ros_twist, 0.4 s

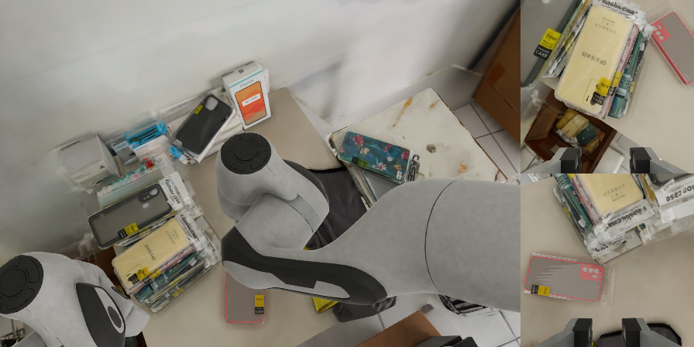R 471 24 193, 0 6 -100, 96 -27 -2, 21. L 442 308 193, 3 -6 -100, -84 -54 1, 35. Camera 250 89 962, 35 -17 -92, -43 -90 0

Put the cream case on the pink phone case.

right_twist: {linear: {x: 0.048, y: 0.096, z: -0.041}, angular: {x: 0.02, y: -0.01, z: 0.47}}
right_gripper: {position: 0.022}
left_twist: {linear: {x: 0.047, y: 0.019, z: -0.046}, angular: {x: -0.01, y: -0.03, z: -0.36}}
left_gripper: {position: 0.037}
